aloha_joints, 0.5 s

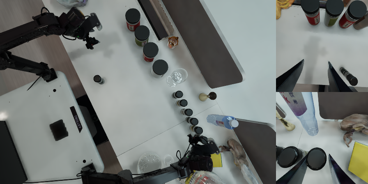R joints -13 141 129 -27 -15 -13, 656 -404 93, 74 10 -66, 12 -99 -1, 39. L joints 2 84 82 -57 2 0, 365 325 195, 49 1 -87, 3 -100 0, 60. Camera 417 -87 948, 4 8 -100, 91 -42 0
[0.034, 1.468, 1.430, -0.997, 0.027, 0.006, 0.69, -0.226, 2.465, 2.257, -0.478, -0.259, -0.232, 0.46]

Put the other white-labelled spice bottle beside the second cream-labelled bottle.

[0.034, 1.468, 1.430, -0.997, 0.027, 0.006, 0.70, -0.222, 2.460, 2.247, -0.476, -0.254, -0.224, 0.63]
